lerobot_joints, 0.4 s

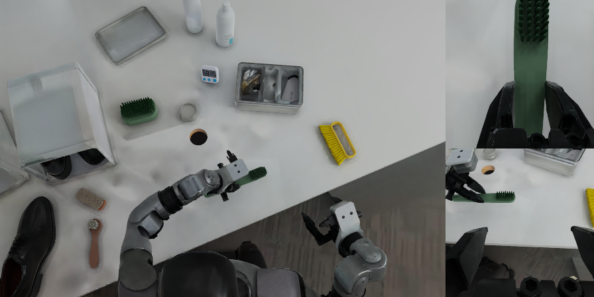R joints 14 -37 -66 -49 10 78 86, 169 -267 232, 74 35 -58, 39 -92 -6, 81. L joints -60 16 -52 9 -39 65 -13, 280 -75 75, 17 -53 -83, -94 -35 3, 25. Camera 34 -37 1066, 33 0 -94, -4 -100 -1
{"right_j1.pos": 14.0, "right_j2.pos": -37.3, "right_j3.pos": -65.6, "right_j4.pos": -49.1, "right_j5.pos": 10.4, "right_j6.pos": 78.4, "right_j7.pos": 85.5, "right_grip.pos": 100, "left_j1.pos": -59.8, "left_j2.pos": 15.6, "left_j3.pos": -51.7, "left_j4.pos": 8.9, "left_j5.pos": -39.4, "left_j6.pos": 65.2, "left_j7.pos": -12.8, "left_grip.pos": 31}

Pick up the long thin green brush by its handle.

{"right_j1.pos": 14.0, "right_j2.pos": -37.3, "right_j3.pos": -65.6, "right_j4.pos": -49.1, "right_j5.pos": 10.4, "right_j6.pos": 78.4, "right_j7.pos": 85.5, "right_grip.pos": 100, "left_j1.pos": -50.9, "left_j2.pos": 13.1, "left_j3.pos": -34.0, "left_j4.pos": 17.0, "left_j5.pos": -56.7, "left_j6.pos": 52.9, "left_j7.pos": -21.6, "left_grip.pos": 0}
